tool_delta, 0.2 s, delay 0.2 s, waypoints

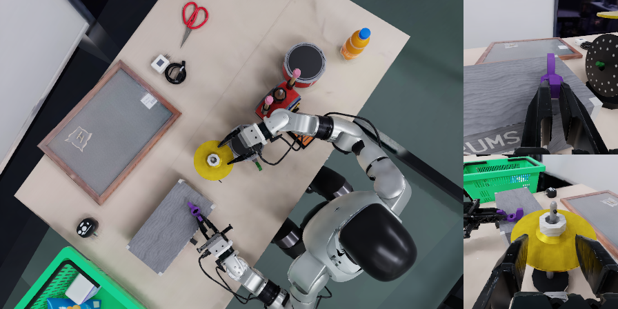R -18 1013 100, -84 25 -48, -50 0 87, 50. L -93 1084 -79, -60 6 80, 80 0 60, 9. Camera 1194, 0 100 10, 100 0 0

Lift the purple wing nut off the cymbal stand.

R501501500501499500500 L497501499500499500517
